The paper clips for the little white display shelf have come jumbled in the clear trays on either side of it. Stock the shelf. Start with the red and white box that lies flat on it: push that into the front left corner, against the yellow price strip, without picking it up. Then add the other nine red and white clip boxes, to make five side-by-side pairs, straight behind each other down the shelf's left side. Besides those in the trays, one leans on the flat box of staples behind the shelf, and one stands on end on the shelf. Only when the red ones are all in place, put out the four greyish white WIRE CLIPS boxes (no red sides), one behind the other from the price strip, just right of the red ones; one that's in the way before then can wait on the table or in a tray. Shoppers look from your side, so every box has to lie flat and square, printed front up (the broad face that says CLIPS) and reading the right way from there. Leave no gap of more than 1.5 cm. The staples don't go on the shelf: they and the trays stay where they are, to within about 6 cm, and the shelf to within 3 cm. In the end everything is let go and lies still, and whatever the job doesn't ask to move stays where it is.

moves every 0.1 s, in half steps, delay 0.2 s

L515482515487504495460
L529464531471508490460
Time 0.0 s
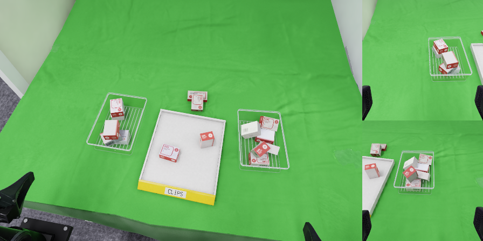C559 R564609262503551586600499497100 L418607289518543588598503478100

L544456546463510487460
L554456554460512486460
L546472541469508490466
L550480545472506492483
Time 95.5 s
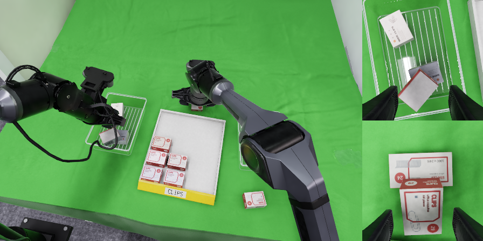C559 R516668364504594533600499491057 L450645337517592535592498461048

R497496507
R497496507
R497498507
R497498505
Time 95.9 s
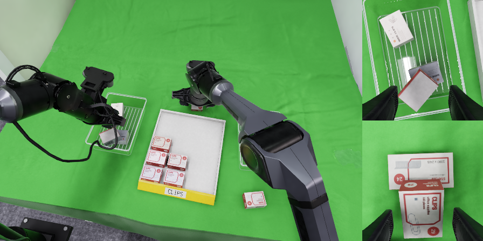C559 R516669364504594533600499491057 L450645337517592535592498461048

R498498502
hold
hold
hold
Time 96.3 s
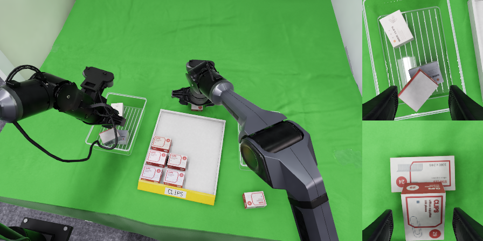C559 R516669365503594534600500491057 L450645337517592535592498461048

hold
R500500500500500498472 L500500500500500500506
R500500500500500498472 L500500500500500500506
R500500500500500500484
R500500500498500500493
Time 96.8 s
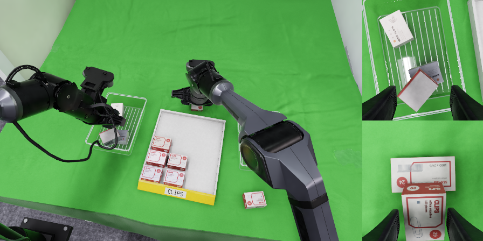C559 R516668365503594534600500491037 L450645337517592535592498461053

R500500500500500500493
R500500500500500498493
R502478498 L497508495498510498500
R500454498 L494518489494520499500
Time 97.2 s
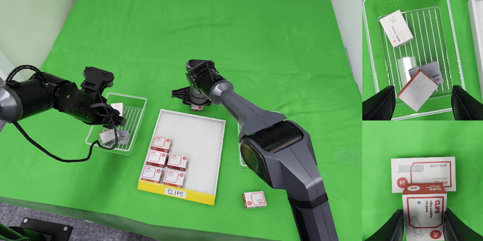C559 R516668365503594534600500491037 L450645337517592535592498461053

R500436500 L492524483492528500500
R498420502 L491530477491530498500
R497436503501456485490 L491530475491530498500
R496460501500412469490 L491528477493530495500
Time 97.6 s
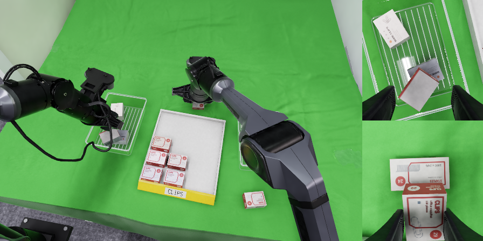C559 R517662365505594533600498491037 L449647336522593531586496449053

R498482498499378455504 L494524481495528495500
R498490498497368449500 L494522481496528493500
R496490499499364449500 L496522482498528492500
R494490501499364449500 L496520482498528492500
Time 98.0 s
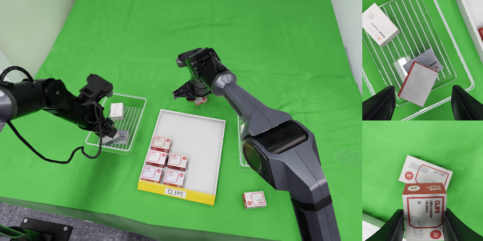C559 R517659366504594533587480545036 L448650334529592525576493436053

R481492476495402468500 L497518486500524492500
R466496448489442486500 L498514488500522492500
R457498431484474499500 L499514486500518492500
R448498421482484504500 L499512488502518491500
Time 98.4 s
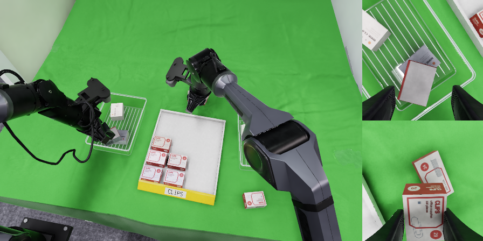C559 R517658364504595531541470586036 L447652334536590522566492425053

R449498413480486502500 L499512488502516491500
R457500411478488501500 L498510490503516493500
R462500410478488501500 L498510490503516493500
R466498409478488501500 L498510490505516493500
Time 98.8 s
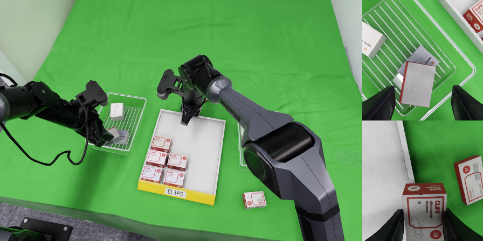C559 R509659352501598521534480592036 L447653334542588522558492419053

R470498414480488502500 L498510492505514493500
R476496436486490501500 L500508492503510493500
R482496445488492501500 L498508492501508496500
R487496450488494501500 L498506492501506496500
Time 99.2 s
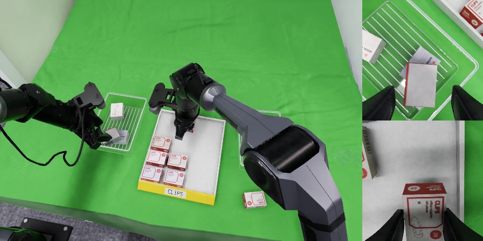C559 R505659339500599511529490595036 L446653334546586522551495414053

R488496452488494501500 L498506492501506496500
R489494455490494500500 L500506492501504496500
R490494461492494500500 L500506492
R491494465494496501500 L500508492497502497500
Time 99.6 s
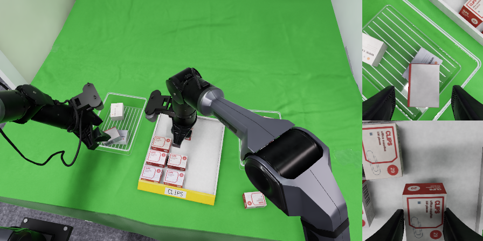C559 R503659334499600507526494596036 L446653335548585523548497412053

R493496469494496501500 L498508492497502497500
R492496471494496501500 L500506492
R492496471494496501500 L500504492499502496500
R492496473494496501500 L502504491
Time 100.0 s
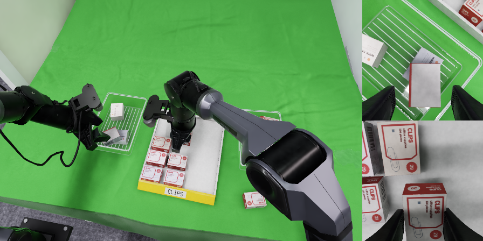C559 R502659330499600504524497597036 L446654335549584524546498411053

R493496477 L502504491
R496496482 L503502493
R497496486 L501500496
R498496488 L501500496
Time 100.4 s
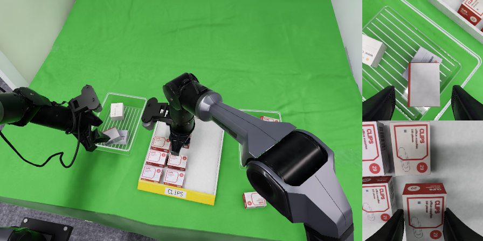C559 R502659328499600502523498597036 L446654335550584523546498411053

R498496488
R498496488
R498496490
R499498494
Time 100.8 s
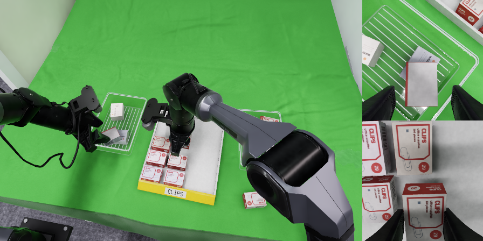C559 R502659327499600502523499597036 L446654334550583523546497411053

hold
hold
hold
R503510497 L507512503
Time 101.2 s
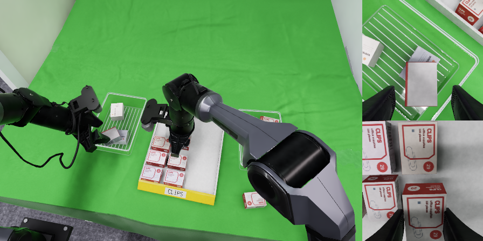C559 R501658327499600501523499597036 L446654334550583523546497411053

R507520496 L513524505
R506520499 L511522506
R501522504 L510522508
R498522509 L510520510
R498524509 L510522510
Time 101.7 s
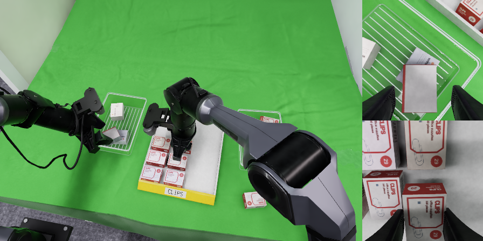C559 R503661325500600499522501597036 L447657334551583522546495411053

R499522506 L508514507
R499524506 L508512507
R499526504 L508514507
R499528504 L508518507
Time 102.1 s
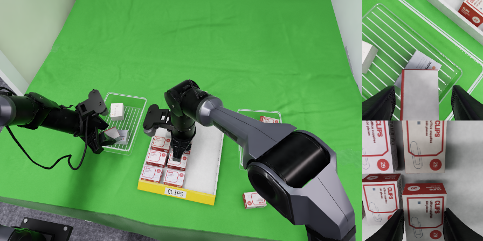C559 R502662325499600501522500597036 L449660335551583522546495411053

R498530502 L508518507
R497526503 L506514507
R497520503 L503508505
R497514505 L503504503
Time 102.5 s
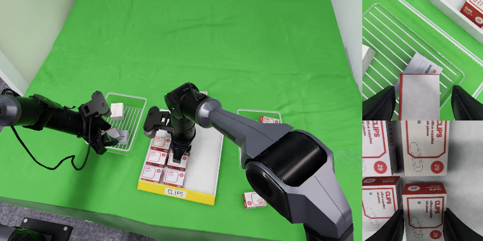C559 R502665325499600500522500598036 L450662336551583522546495411053

R499512504 L501502504
R499512504 L501502504
R499512504 L501502504
R499510504
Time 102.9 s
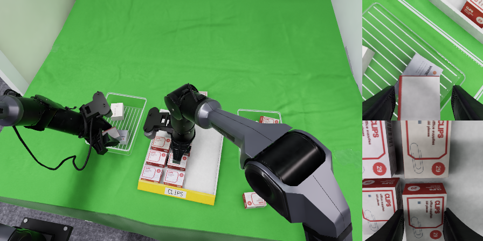C559 R502666325499600500522500598036 L450663336551583522546496411053

R500506502
hold
hold
hold
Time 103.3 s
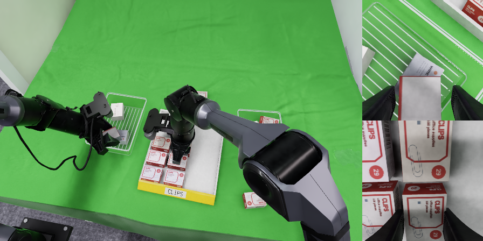C559 R502667325499600501522500598036 L450663336550584523546496411053

hold
R502500500498500498514 L500498502500500500475
R500500500498500498508 L500498502500500500475
L500498502500500498486
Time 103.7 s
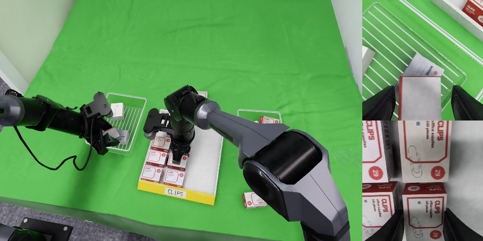C559 R502667325499600501522500598038 L450663336550584523546496411048

L500498500500502500491
L500500500500502500491
L500498500500500498492
hold
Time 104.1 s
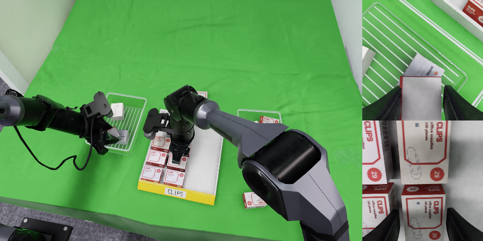C559 R502667326499600501522500598044 L450663336550584523546497411038

R502482500 L500478500
R500464500 L502458500
R500450500 L502436500
R500440502 L500424500
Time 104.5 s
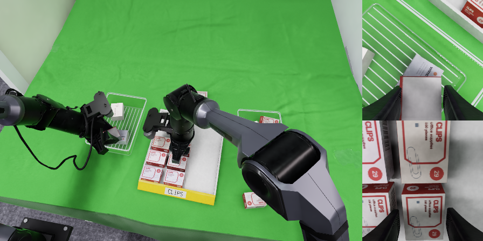C559 R502666325500600499522501598044 L451661336551583522545496411038

R501452494494510511500 L500446498479460490490
R503468485486520519500 L498470498457420479490
R502480481481528526500 L498488498438390470490
R506486480477532527500 L498492500434378467490
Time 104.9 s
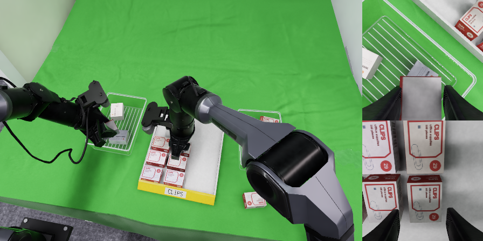C559 R501659325496600497526504596044 L450653336550584523559486421038

R504484481478532529500 L500490502434376467490
R500480482478532529500 L500490502433374465490
R499476484480532531500 L501490504433374465490
R496474489480532531500 L499490504433372465490
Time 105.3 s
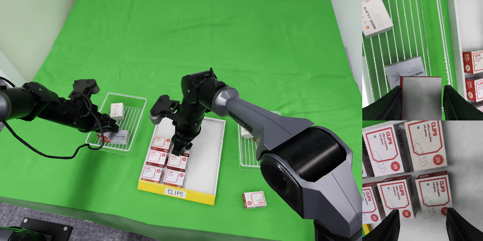C559 R502658322479597487542521588044 L450653334547585524588455486038

R496470493482532530500 L498492502434372467490
R496468499482532530500 L498492502434372467490
R497464503484534532500 L499492504434372467490
R497460505484534532500 L498494502434374467490
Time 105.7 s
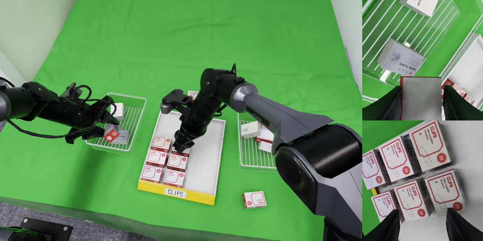C559 R502654321461590482553538576044 L452653334545586523562451561038

R498458509484532532500 L528484515452412467490
R499458513486532532500 L553474528471450467490
R500468508490522522500 L551476526489480478490
R502466508492522522500 L556474525491490477490
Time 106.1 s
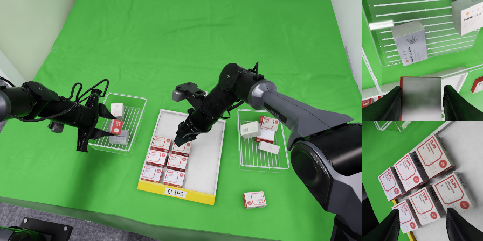C559 R501650322446582483559552562044 L454651334546586522514469594038

R502462512491524524500 L566472523490494473490
R502468510494520520500 L555478517491496477490
R505464515494522522500 L561474518493496475490
R508458519493526526500 L568470520490496473490
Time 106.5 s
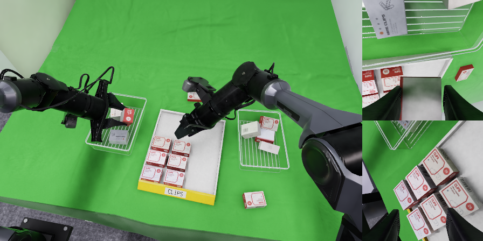C559 R502645325433573488560564549044 L464647340556580521504473596038

R508466517494522522500 L557474517493496477490
R511462522495524524500 L559468518493496475490
R511458524495526526500 L565466519490498471490
R510464518496520519500 L554472515493498477490
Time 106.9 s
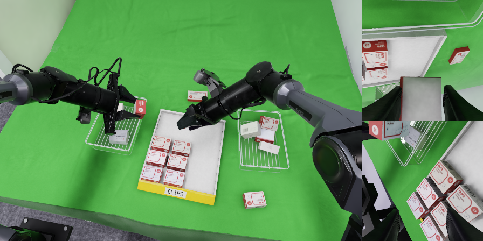C559 R503640328424564494558572538044 L473643343565574519499476597037

R515458523496524521500 L560466514491498475490
R520454526497528525500 L567460516490498471490
R517462521496522521500 L554466513493500477490
R522460526499524523500 L556462513492500473490
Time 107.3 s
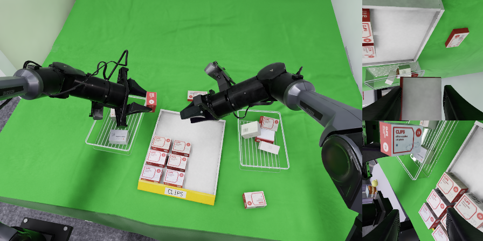C559 R505635332416555503554580528044 L482639346574565516495481598037

R525454531497528525500 L563458515490500471490
R535446538496534529500 L575450517489500466490
R542440544496536531500 L579442516488500464490
R548440545498538531500 L577440514488500462490
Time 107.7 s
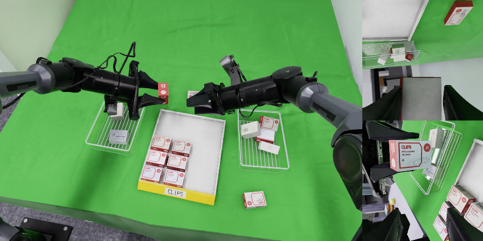C559 R508629337411544515546587517044 L492633349583555514493486599037

R552442544498538531500 L572438513488500462490
R558442541498538531500 L570438514490502461490
R562442542500538531500 L568436512490502461490
R545458527502526520500 L546454507492502473490
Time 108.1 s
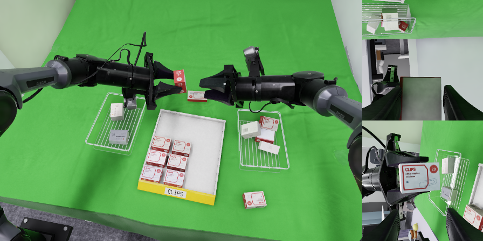C559 R516621345411530533533594506044 L504625352592538511491493599037

R523474513502514512500 L525470501494502483490
R506488501503506503500 L508484498496500493490
R501494496 L503488497
R501494496 L503488497
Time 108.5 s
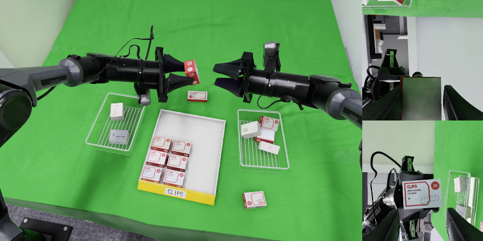C559 R521616349413522543525597502044 L509621353595529509491497600037

R502494498 L504490499
R502494498 L503490497
L502492498
L502494498
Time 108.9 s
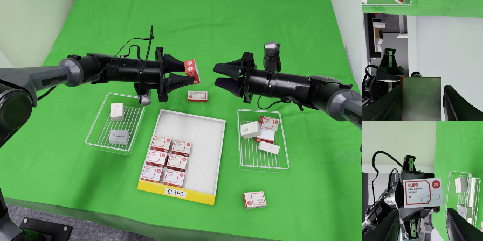C559 R521616349413521544525597503044 L509620354595528509491498600037

L500494498
L500496498
L500496500
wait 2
R483504514500498500528
R468506523502498502528
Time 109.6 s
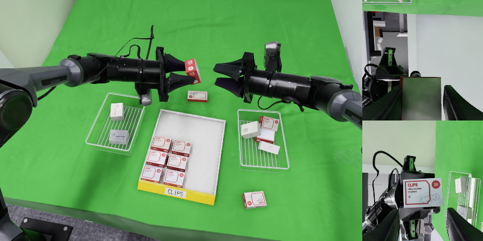C559 R521616349413521544525597503044 L509620353596528509491498600037

R461506529502498502516
R468508521
R473508518
R475508518
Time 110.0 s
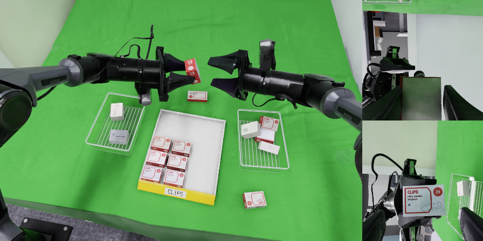C559 R518616351413521544525597504072 L509620353596528509491498600037

R475506518
R477506515
R478506513
R478506513
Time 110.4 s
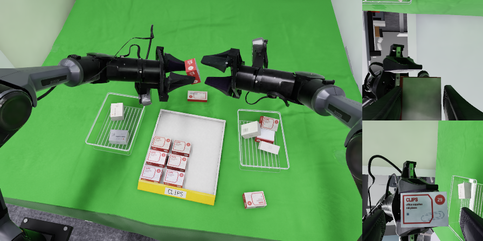C559 R514617354413521544525597505072 L509620353596528509491498600037

R478508513
R480506512
R486506509
R491504508
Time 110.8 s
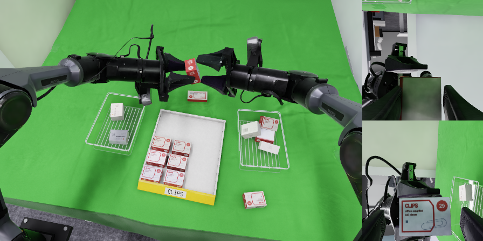C559 R512617355413521544525597505072 L509620353596528509491498600037

R493504506
R495504505
R495504505
R493504504
R495502503
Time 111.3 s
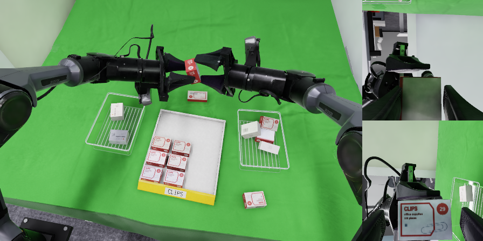C559 R511618355413521544525597505072 L509620353596528509491498600037

R496502501
hold
hold
hold
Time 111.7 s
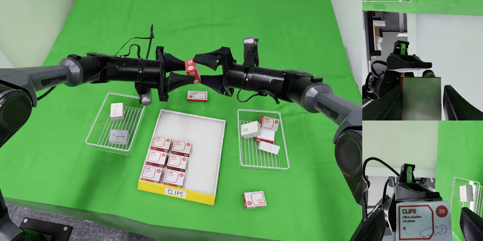C559 R510618356413521544525597504072 L509620353596528509491498600037

hold
R500500500500500500471
R500498500500500500471
R500498500500500500484
R500502500500500500493
R500502500500500500493
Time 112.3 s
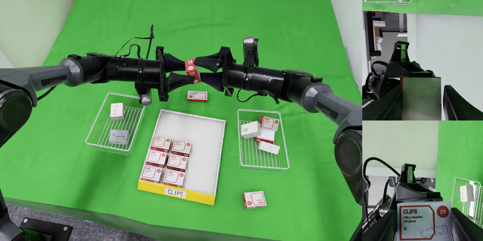C559 R510618356413521544525597504051 L509620353596528509491498600037

R500500500500500500493
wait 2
R500500500500500500504
hold
R500500500500500500490 L500500498500500500514
L500500498500500500512
R500500500500500500504 L500500500500500500508
hold
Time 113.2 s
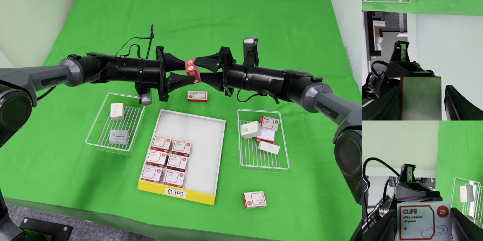C559 R510618356413521544525597504050 L509619353596528509491498600044

L500504500
hold
R516496490 L484500499
R531492483 L465496499
R540490475 L452492496
R549484471 L444492496
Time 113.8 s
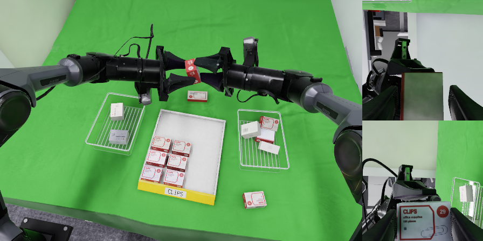C559 R511618356413521544525597503050 L509619353596527509491498600048

R512500461494488491500 L454518477499506515500
R474516452486478484500 L467544458496510529500
R452532447477472478500 L468564447494512540500
R443538445476470474500 L468572445495512546500
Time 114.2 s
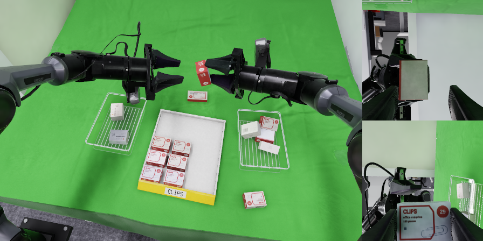C559 R516619352412525541527596500050 L501618351595531507493498600048

R448542448476474472500 L461574449498510547500
R455550450475476470500 L457572452500510547500
R462556455476480466500 L450570457502508549500
R469560460476484464500 L445566463504506548500
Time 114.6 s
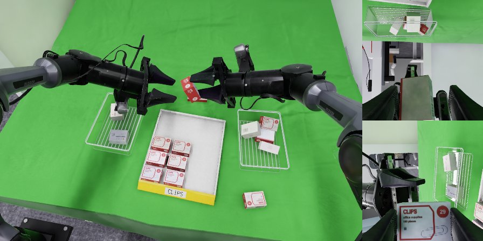C559 R507623344411539525538592494050 L497627343587550501500499600048

R476562462478486462500 L438564468506504548500
R481562467479488459500 L435560471508504547500
R487562470483492459500 L430556478512502547500
R492562473485494456500 L427552483514502548500
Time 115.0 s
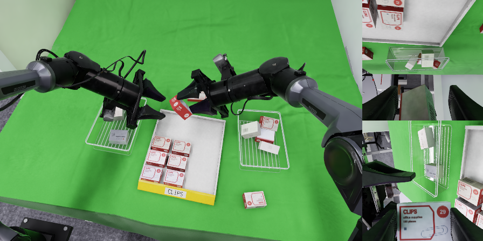C559 R501633336419559508558581486050 L487636335570572498506497600048

R495560478489496455500 L424546489518502545500
R499558484490498455500 L423540494520502545500
R504556491494502454500 L422532500522504544500
R507554494498504453500 L424526506525504542500
